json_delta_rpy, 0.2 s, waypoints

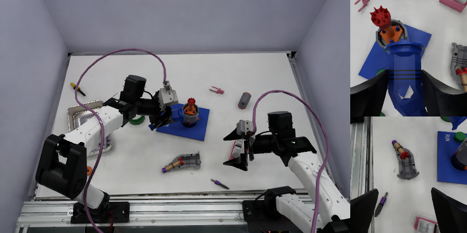R 169 -138 166, 11 93 -35, 99 -12 0, 85. L 318 54 156, 20 -85 -49, -98 -19 -6, 51. Camera -155 47 969, 50 -1 -87, -1 -100 1

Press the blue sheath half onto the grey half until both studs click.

{"right": {"rotation": {"roll": 0.0, "pitch": -0.1, "yaw": 0.0}, "grip": 1.00}, "left": {"position": {"x": -39.3, "y": -16.0, "z": 5.6}, "rotation": {"roll": -2.6, "pitch": -2.0, "yaw": -1.9}, "grip": 0.12}}
